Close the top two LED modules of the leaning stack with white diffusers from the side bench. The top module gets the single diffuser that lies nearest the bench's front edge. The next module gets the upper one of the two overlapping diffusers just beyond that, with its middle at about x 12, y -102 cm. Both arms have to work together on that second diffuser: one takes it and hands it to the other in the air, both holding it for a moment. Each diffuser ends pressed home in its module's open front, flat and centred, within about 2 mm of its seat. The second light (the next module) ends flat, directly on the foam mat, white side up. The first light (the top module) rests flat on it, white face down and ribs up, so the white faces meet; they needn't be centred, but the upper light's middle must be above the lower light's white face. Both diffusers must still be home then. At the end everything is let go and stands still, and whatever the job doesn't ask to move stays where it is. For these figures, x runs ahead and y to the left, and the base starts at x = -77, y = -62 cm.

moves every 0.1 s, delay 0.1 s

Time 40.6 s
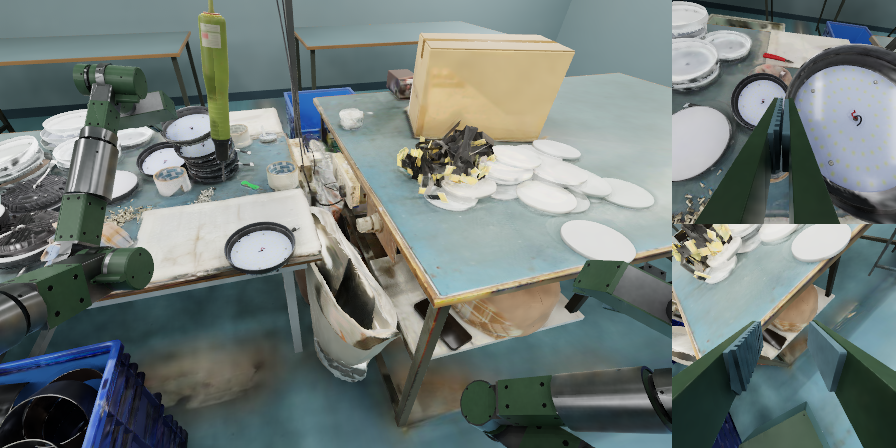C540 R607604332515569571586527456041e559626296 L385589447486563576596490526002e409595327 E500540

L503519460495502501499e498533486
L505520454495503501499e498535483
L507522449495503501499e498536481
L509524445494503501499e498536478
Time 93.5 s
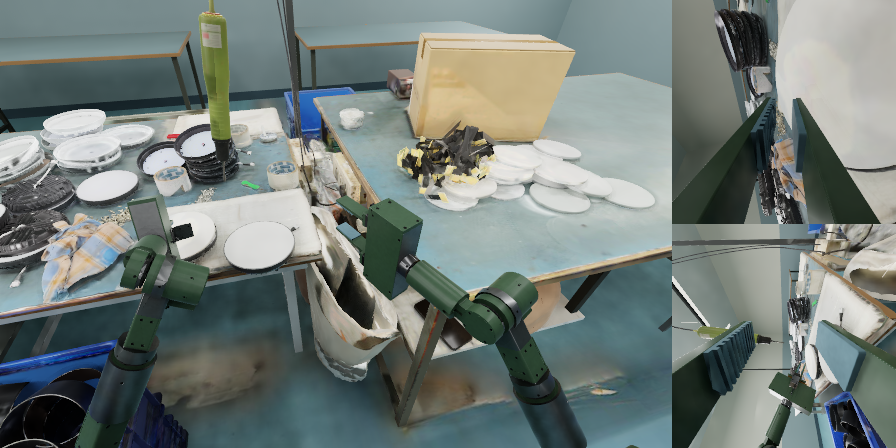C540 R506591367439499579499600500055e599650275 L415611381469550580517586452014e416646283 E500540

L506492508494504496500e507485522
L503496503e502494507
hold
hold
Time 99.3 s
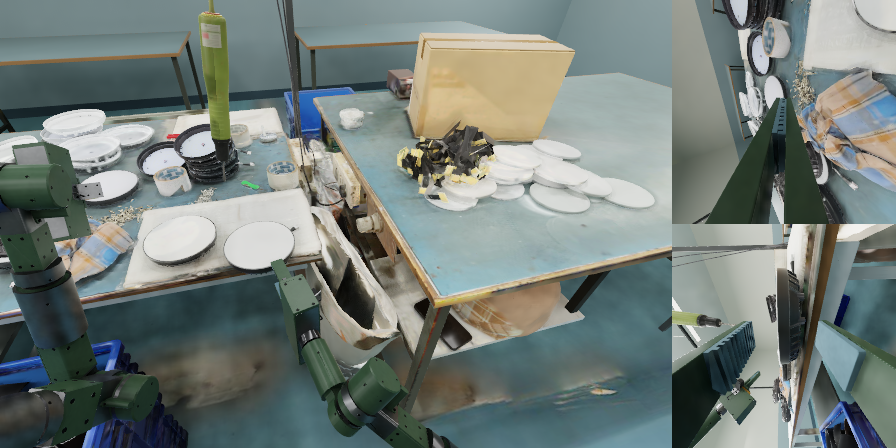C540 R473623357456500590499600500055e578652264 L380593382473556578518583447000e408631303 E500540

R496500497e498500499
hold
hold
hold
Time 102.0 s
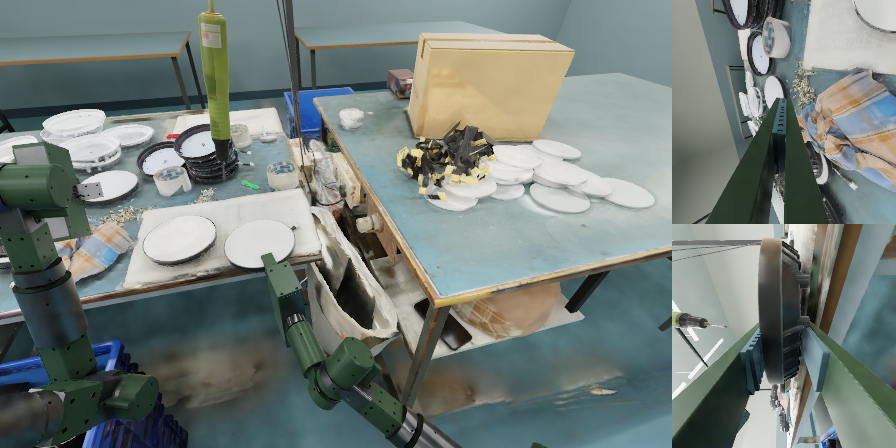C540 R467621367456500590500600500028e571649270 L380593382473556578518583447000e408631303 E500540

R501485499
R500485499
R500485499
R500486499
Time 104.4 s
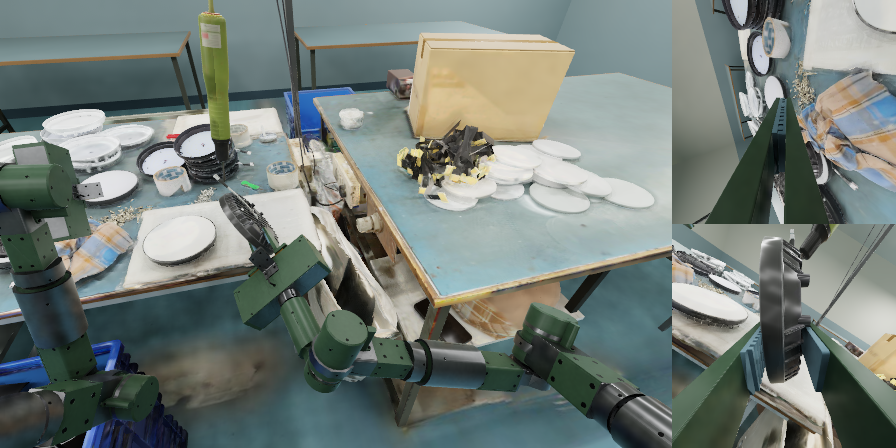C540 R465603364454500589559425531028e580621311 L380593382473556578518583447000e408631303 E500540

R500499500522500457490e500505495
R500500500522500457490
R500499500522500456490
R500498500512500476490e500503497
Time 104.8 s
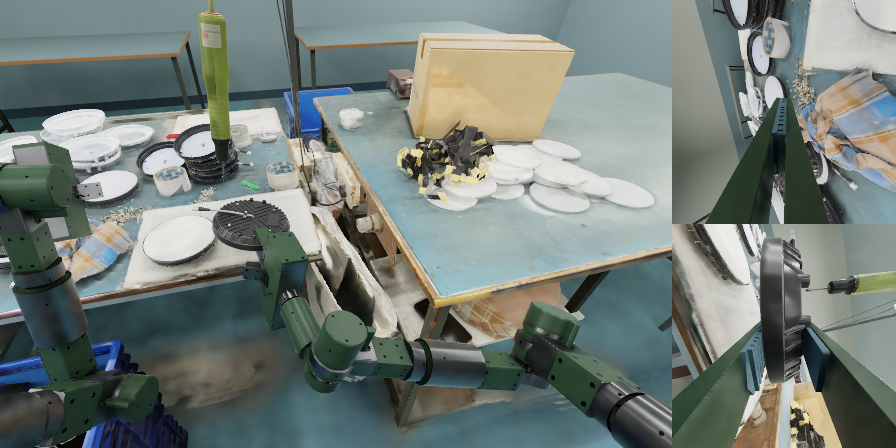C540 R465604364455501589503400503028e580621311 L380593382473556578518583447000e408631303 E500540

R500498500502500497490e500506495
hold
hold
hold
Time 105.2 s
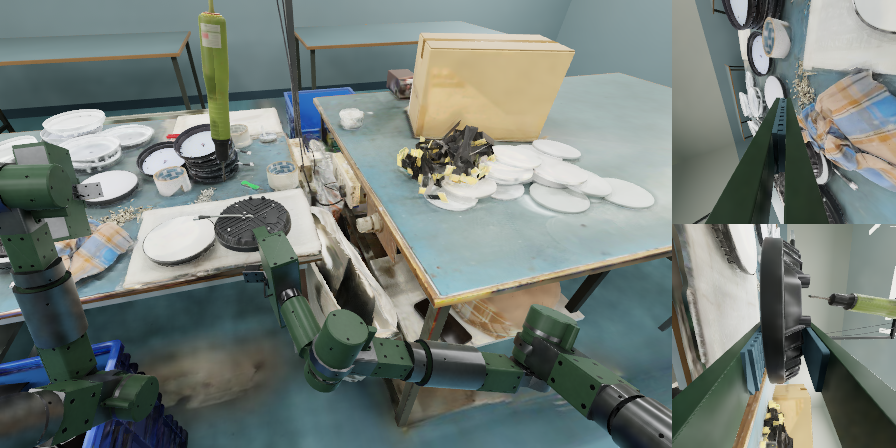C540 R465604364455501589500400501028e579622310 L380593382473556578518583447000e408631303 E500540

hold
R495500500500498499490e498501499
R481503501499495497490e493504495
R466505502498491496490e485508489
R455505502498488497490e480511484
R451503501498486499490e476512481
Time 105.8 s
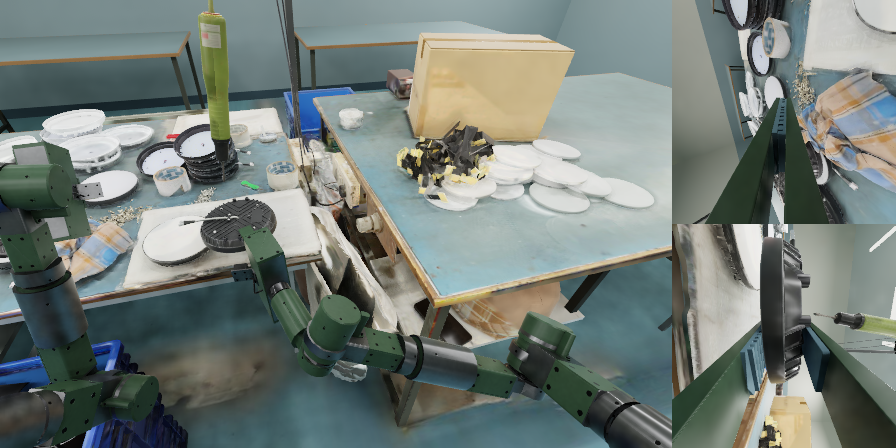C540 R453606366444505583495400502028e575625306 L380593382473556578518583447000e408631303 E500540

R451501499499485500490e475511479
R457497498500487503490e476510479
R466496499500489505490e479508481
R476495499500492505490e484506485
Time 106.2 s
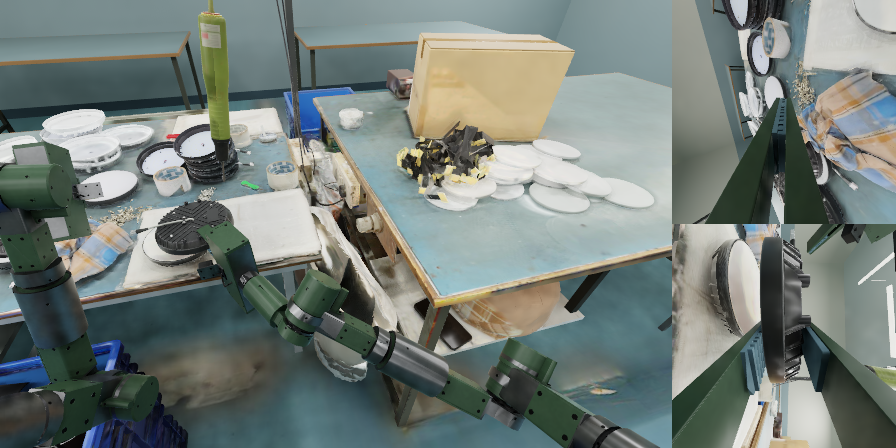C540 R434606366428502569498400501028e565629298 L380593382473556578518583447000e408631303 E500540

R487496500500496503490e490503491
R495498500e496501496
hold
hold
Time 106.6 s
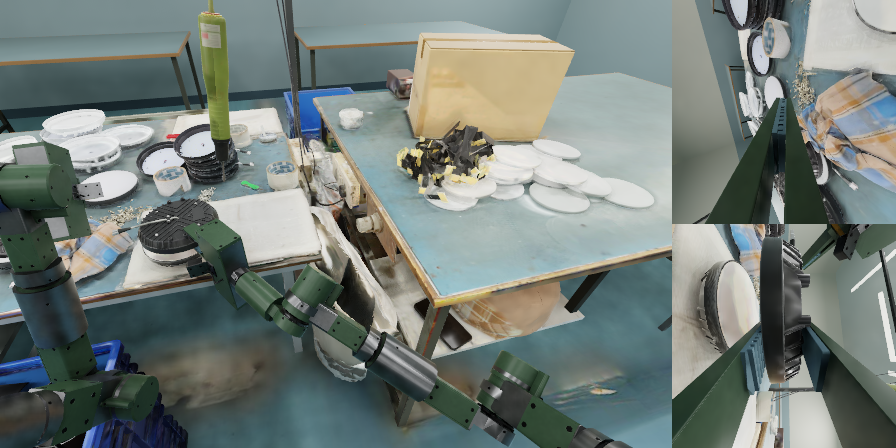C540 R431605366426501567499400501028e562631295 L380593382473556578518583447000e408631303 E500540

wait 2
R500505500
R500511500
R500514501
R500514501
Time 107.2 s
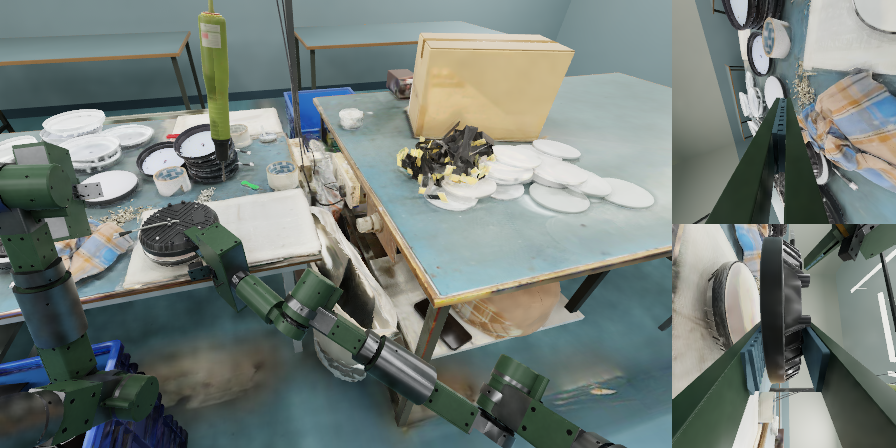C540 R431609366426501567499400500028e562632293 L380593382473556578518583447000e408631303 E500540

R500514501
R500508500
R500508500
R500512501
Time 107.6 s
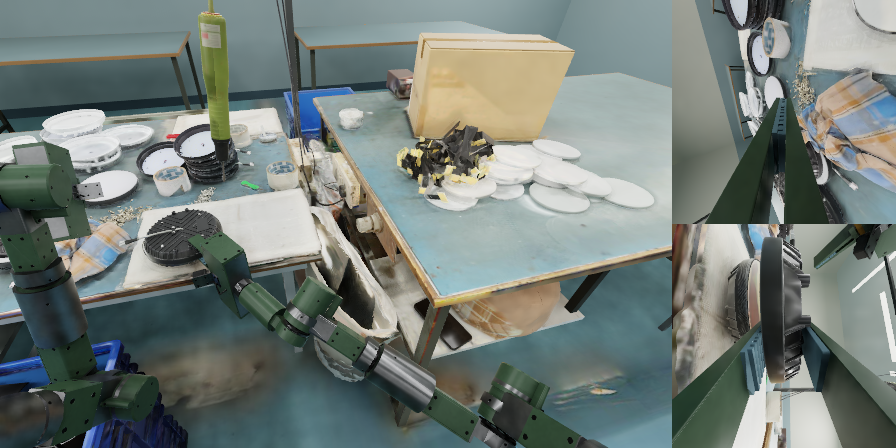C540 R431613367426501567499400500028e562634291 L380593382473556578518583447000e408631303 E500540

R500512500
R500509500
R500507500
R500503500
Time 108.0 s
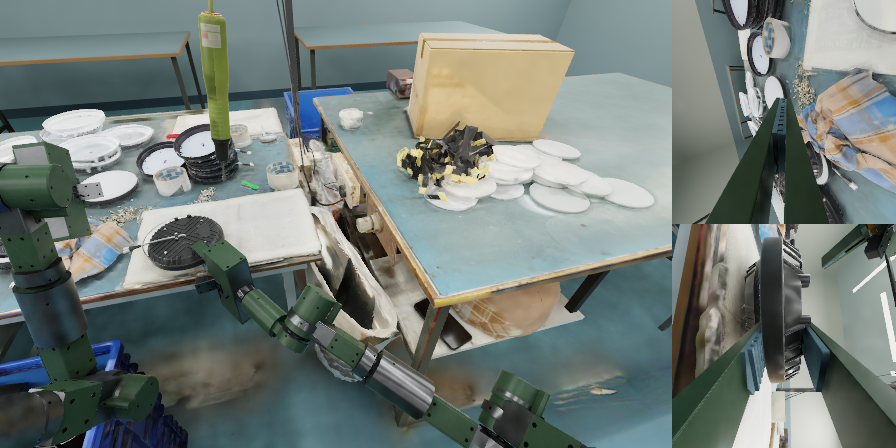C540 R431617367426501567499400500028e562635290 L380593382473556578518583447000e408631303 E500540

hold
R500501500500500500517
R500501500500500500517
R500500500500500500510
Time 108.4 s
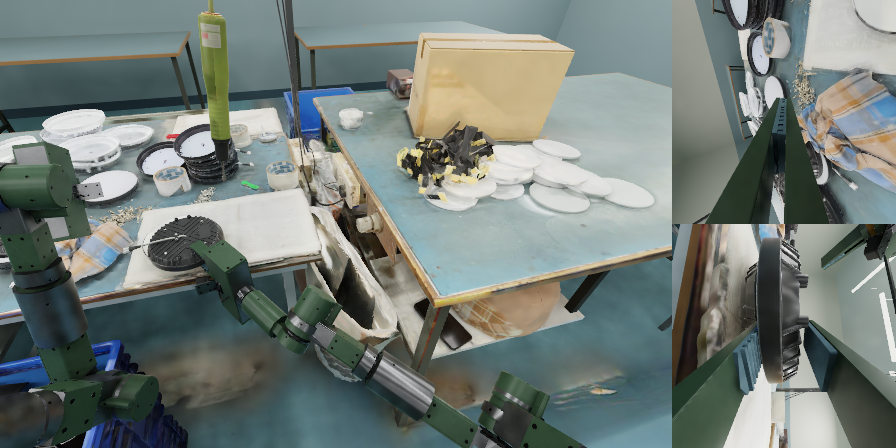C540 R431617366426500567499400500044e562635289 L380593382473556578518583447000e408631303 E500540

hold
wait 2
R504500496
R509499492
R511500491
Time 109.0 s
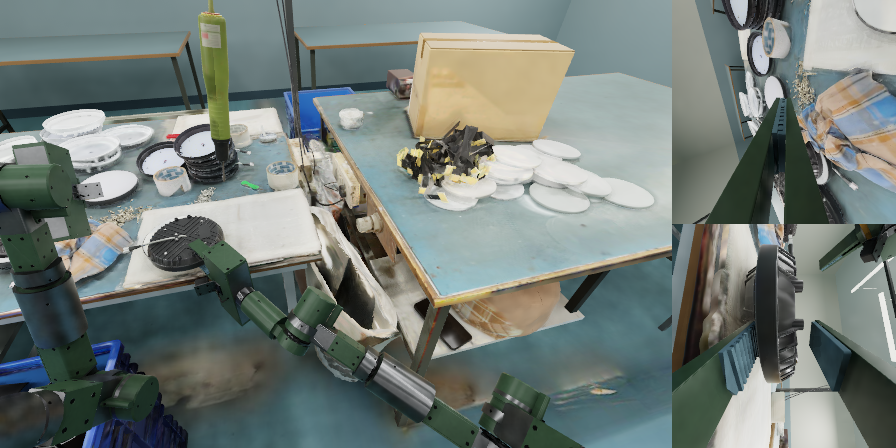C540 R432616363425499567501400500044e564637288 L379593382473556578518583447000e408631303 E500540

R509501492
R509499492
R510497492
R510497492e507507492
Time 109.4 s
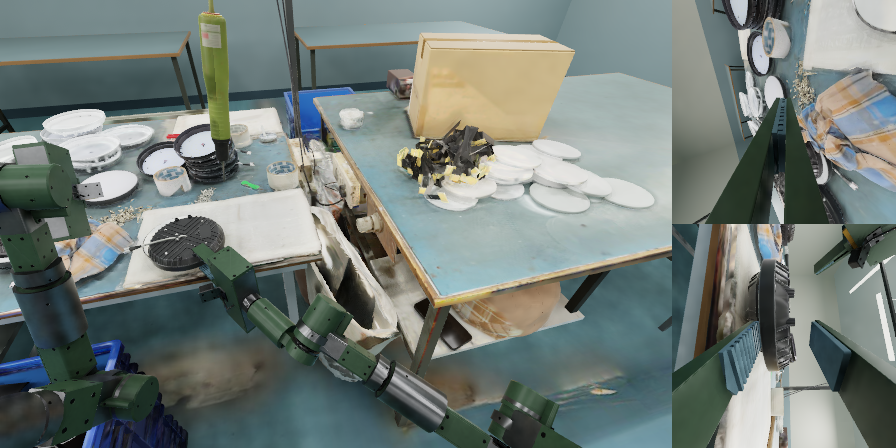C540 R436615360425499567500400500044e567639286 L380593382473556578518583447000e408631303 E500540

R510498492e506507491
R506499495
R503494498499500500520
R502488498500500500520
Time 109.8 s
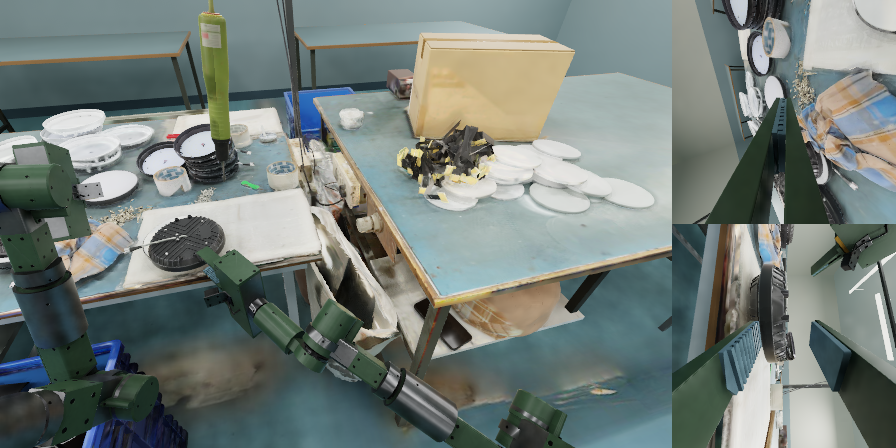C540 R439614358425500567500400501061e569640286 L380593382473556578518583447000e408631303 E500540

R502486499500500500506
R502486499
R502486498
R502486498
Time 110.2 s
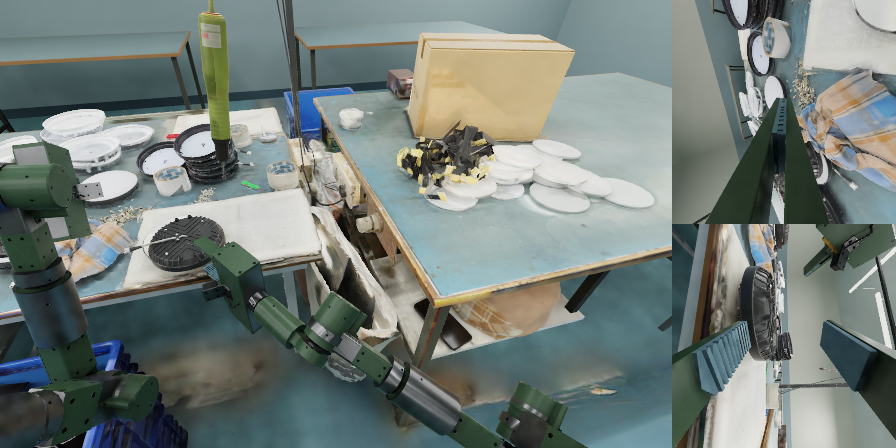C540 R439608357425500567500400501064e569639288 L380593382473556578518583447000e408631303 E500540

R502486499
R501489499
R500495500
R500499500
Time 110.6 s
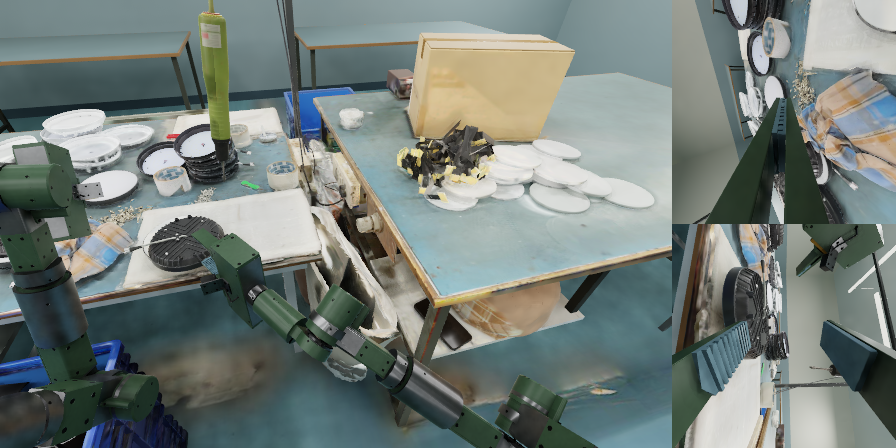C540 R440604357425500567500400501064e569638289 L380593382473556578518583447000e408631303 E500540

hold
hold
L500500500501500500540
L500500500501500499540
L500499500500500500536
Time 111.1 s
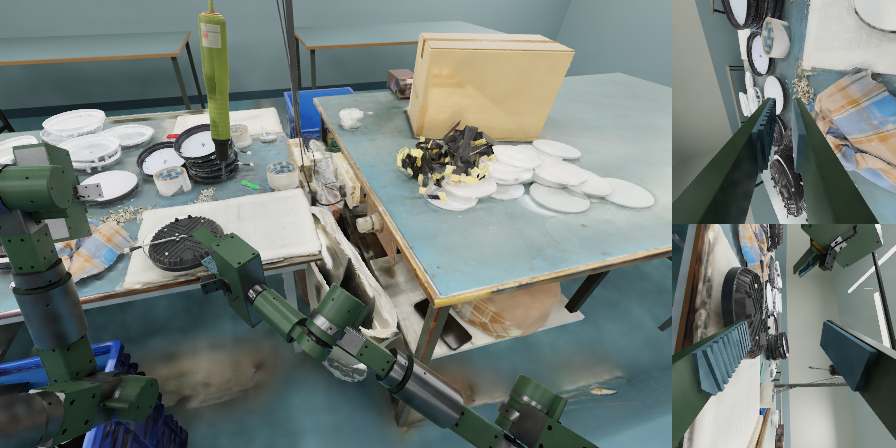C540 R440604357425500567500400501064e569638289 L380594382473556578518583447041e408631302 E500540

L500499500500500500516
hold
hold
hold
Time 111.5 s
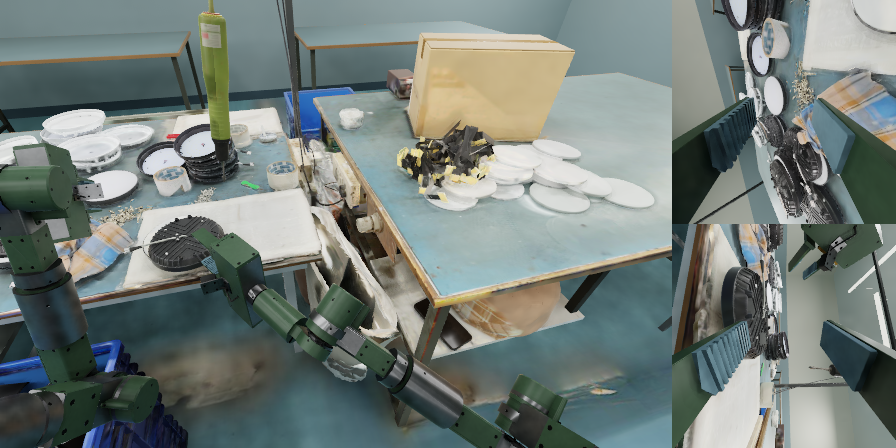C540 R440604357425500567500400501064e569638289 L380594382473556578518583447050e408631302 E500540

hold
hold
hold
hold
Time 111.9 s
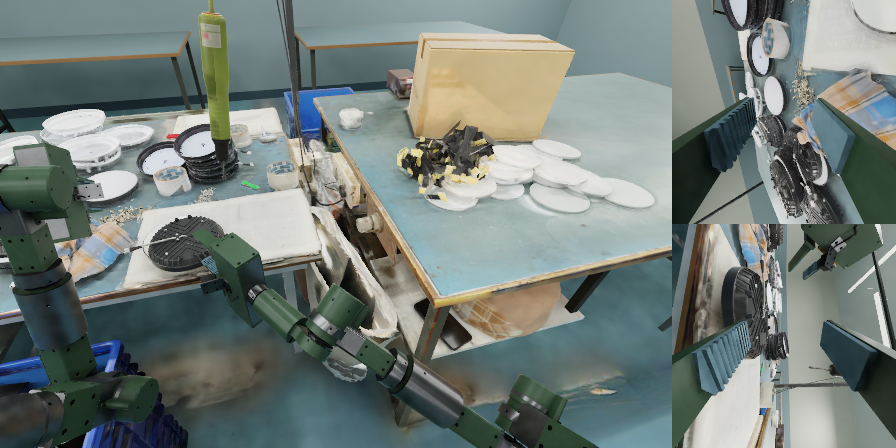C540 R440604357425500567500400501064e569638289 L380594382473556578518583447050e408631302 E500540

hold
hold
hold
hold
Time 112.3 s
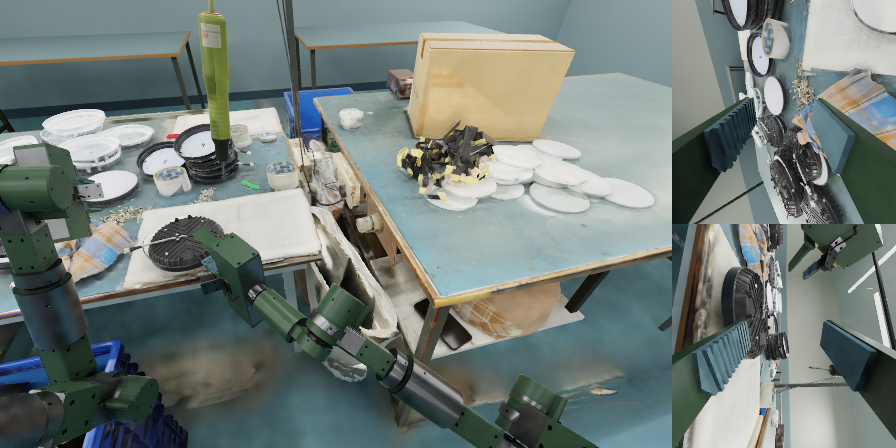C540 R440604357425500567500400501064e569638289 L380594382473556578518583447050e408631302 E500540

hold
hold
hold
hold
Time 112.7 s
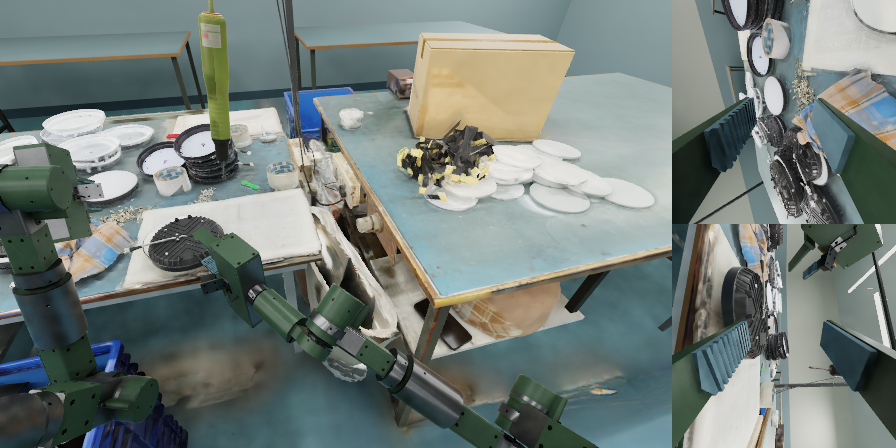C540 R440604357425500567500400501064e569638289 L380594382473556578518583447050e408631302 E500540

done
